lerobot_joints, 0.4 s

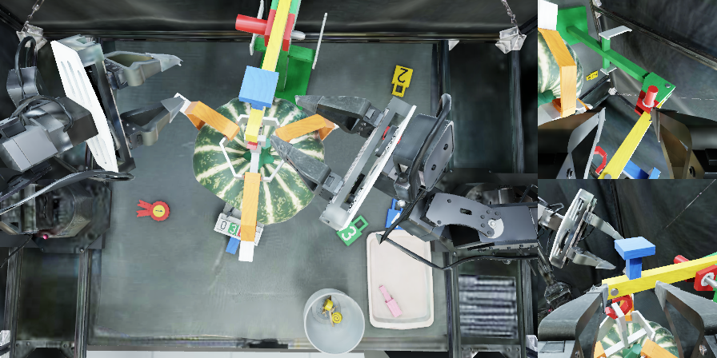R joints 4 -19 12 -77 36 84, 97 -27 471, 52 85 -5, 84 -52 -13, 47. L joints 6 -22 2 -144 -66 22, 153 116 436, 59 -59 -55, 67 -2 74, 45. Camera 0 -2 853, 9 0 -100, 1 -100 0
{"right_j1.pos": 3.9, "right_j2.pos": -18.8, "right_j3.pos": 12.4, "right_j4.pos": -77.3, "right_j5.pos": 36.1, "right_j6.pos": 84.1, "right_grip.pos": 75, "left_j1.pos": 6.3, "left_j2.pos": -22.4, "left_j3.pos": 2.2, "left_j4.pos": -144.1, "left_j5.pos": -66.4, "left_j6.pos": 22.2, "left_grip.pos": 73}

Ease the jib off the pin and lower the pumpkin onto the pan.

{"right_j1.pos": 3.6, "right_j2.pos": -18.7, "right_j3.pos": 11.8, "right_j4.pos": -77.5, "right_j5.pos": 35.9, "right_j6.pos": 84.0, "right_grip.pos": 74, "left_j1.pos": 15.4, "left_j2.pos": -10.8, "left_j3.pos": -3.1, "left_j4.pos": -142.3, "left_j5.pos": -50.6, "left_j6.pos": 34.0, "left_grip.pos": 74}
